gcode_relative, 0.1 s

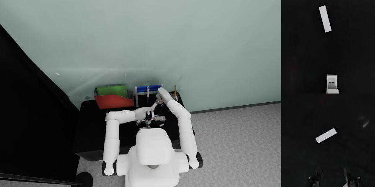R 572 -174 73, 0 -1 -100, 76 65 -1, 44. L 384 -30 44, -1 2 -100, -100 -8 0, 20. Camera -119 52 1247, 62 -3 -79, -7 -100 -2

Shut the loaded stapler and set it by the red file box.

T1 G91 G1 X0.0 Y0.0 Z0.0 A0.0 B0.0 C0.0 S44.5
T2 G91 G1 X-0.5 Y-0.8 Z1.9 A-0.3 B0.3 C0.2 S0.0
